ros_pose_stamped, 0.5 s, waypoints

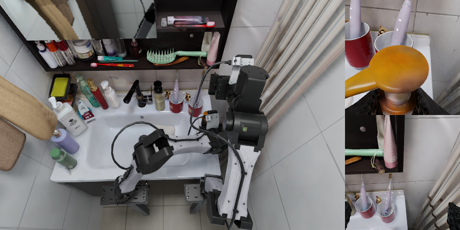R 265 -222 483, 93 -8 -37, -9 -100 0, 94. L 306 -197 150, 93 10 -35, 12 -99 3, 30. Camera -160 -32 946, 53 -1 -85, -2 -100 -1
right_pose: {position: {x: 0.2648, y: -0.2216, z: 0.4827}, orientation: {x: 0.827, y: -0.038, z: 0.561, w: 0.025}}
right_gripper: {position: 0.0939}
left_pose: {position: {x: 0.3060, y: -0.1965, z: 0.1501}, orientation: {x: -0.819, y: -0.057, z: -0.570, w: 0.023}}
left_gripper: {position: 0.0298}

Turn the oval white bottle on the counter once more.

right_pose: {position: {x: 0.2649, y: -0.2215, z: 0.4828}, orientation: {x: 0.826, y: -0.037, z: 0.561, w: 0.024}}
right_gripper: {position: 0.0940}
left_pose: {position: {x: 0.3069, y: -0.2011, z: 0.1470}, orientation: {x: -0.822, y: -0.055, z: -0.566, w: 0.012}}
left_gripper: {position: 0.0198}
